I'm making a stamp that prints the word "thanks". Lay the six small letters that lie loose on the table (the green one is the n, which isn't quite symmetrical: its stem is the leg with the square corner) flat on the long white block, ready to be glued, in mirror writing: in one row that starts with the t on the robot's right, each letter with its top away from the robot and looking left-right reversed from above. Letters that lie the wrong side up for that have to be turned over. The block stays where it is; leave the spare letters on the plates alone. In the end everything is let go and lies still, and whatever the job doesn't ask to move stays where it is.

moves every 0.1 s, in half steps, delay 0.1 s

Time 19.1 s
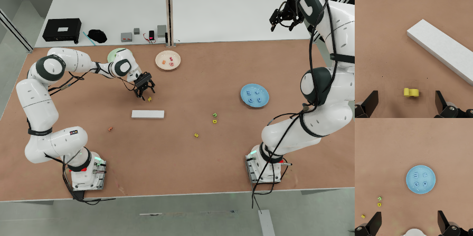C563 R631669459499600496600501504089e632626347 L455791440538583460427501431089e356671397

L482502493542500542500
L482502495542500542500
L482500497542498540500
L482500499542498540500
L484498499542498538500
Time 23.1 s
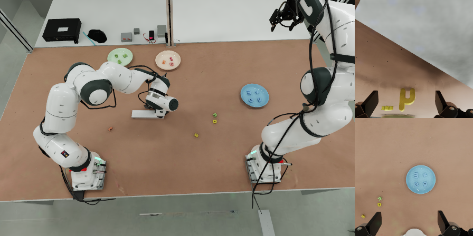C563 R631669459499600496600501504089e632626347 L454796439451570552427500432089e413659373

L498492500500500500460
L498494500500500500460
L496496498498500500460
L496498498498500500460
L496500496498500500460
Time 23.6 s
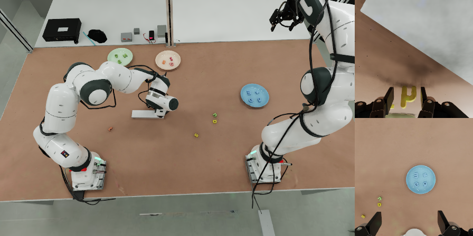C563 R631669459499600496600501504089e632626347 L454795440452570552427501432038e413658373

L494500496498500500471
L494502496498500500477
L494502496498500500477
L496500496498500500477
L496492498
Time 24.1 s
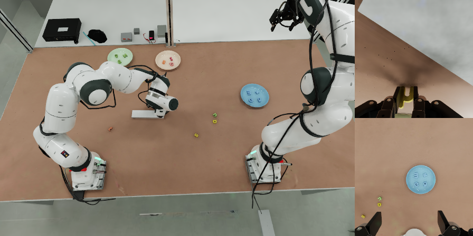C563 R631669459499600496600501504089e632626347 L454795440452570552427500432024e412658373

L498484498
L500472498
L500462498
L502454492494502498490
L503450486490504496490
